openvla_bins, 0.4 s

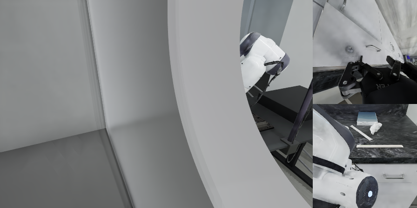R 134 326 972, -27 88 -40, 94 16 -29, 87. Camera 685, 0 -87 -49

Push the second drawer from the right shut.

134 117 129 128 127 129 254
